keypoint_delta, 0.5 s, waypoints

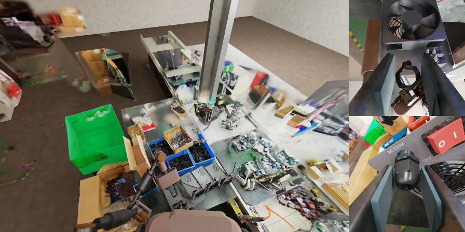R 52 1164 313, -66 41 63, 73 57 38, 23. L 4 1136 398, 37 73 -57, 88 -8 47, 23. Camera 1315, 0 71 70, 100 0 0

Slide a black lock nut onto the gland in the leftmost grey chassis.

R500500500508506504492493496 L511530484497494490509492496
